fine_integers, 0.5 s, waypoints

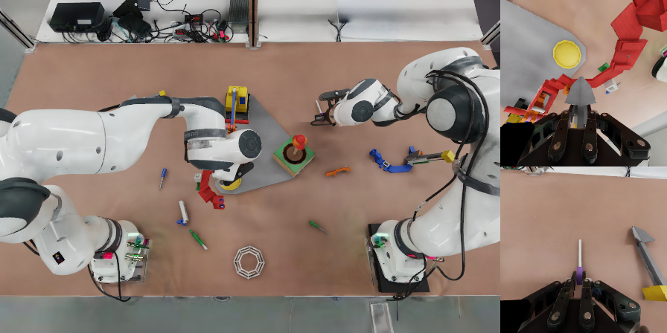R 536 -309 22, 47 10 -88, 19 -98 -1, 12. L 277 168 187, 26 41 -88, -63 76 16, 26. Camera -83 20 1058, 34 0 -94, 0 -100 0
53644,-30933,2207,-29779,-2812,-7591,1245,27662,16791,18672,-8763,25716,4350,2606

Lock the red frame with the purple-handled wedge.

53645,-31103,5983,-29724,-2879,-7954,45,27662,16762,18641,-8745,25724,4387,35
